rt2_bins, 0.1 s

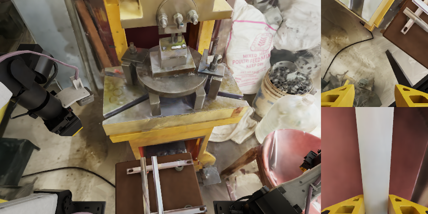R 177 -634 525, -6 -5 -100, -79 -61 8, 21. L 213 244 896, 14 -14 -98, -71 -70 0, 39. Camera -59 -19 1347, 58 2 -81, 0 -100 -2

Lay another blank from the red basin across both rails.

0 128 128 128 129 128 128 255 128 128 128 128 128 128 146
